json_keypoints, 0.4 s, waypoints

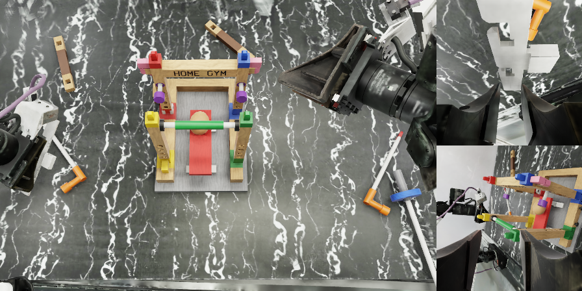R 343 -137 321, 59 73 -34, 20 -55 -81, 47. L 232 336 90, 2 -17 -98, -42 -90 15, 22. Camera 61 -27 803, 34 0 -94, 4 -100 2
{"right": {"points": [272.0, -224.1, 362.5, 336.6, -118.5, 348.5, 349.8, -154.9, 294.1]}, "left": {"points": [229.2, 356.7, 208.5, 222.9, 317.2, 93.4, 240.6, 354.8, 87.2]}}

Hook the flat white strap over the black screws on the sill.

{"right": {"points": [283.7, -199.5, 385.2, 344.1, -90.8, 380.6, 352.0, -117.8, 320.8]}, "left": {"points": [244.7, 323.6, 239.6, 261.5, 272.4, 131.4, 274.4, 297.9, 125.2]}}
